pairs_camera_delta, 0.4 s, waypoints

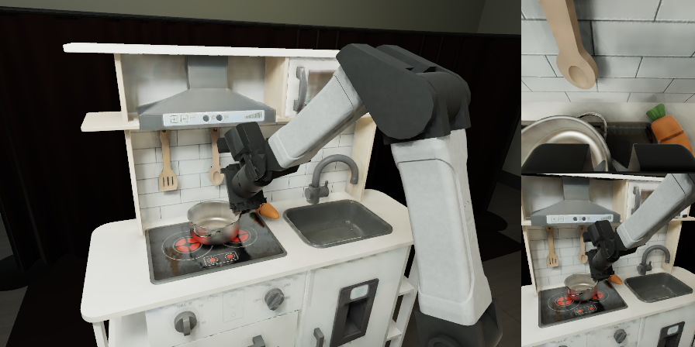R -52 91 747, -31 27 91, 93 -11 35, 7. Camera 424, 4 -92 -39

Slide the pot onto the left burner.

position x=-11 y=-2 z=-17 rotation rx=-0.1 ry=+0.1 rz=+0.1 grip=-7
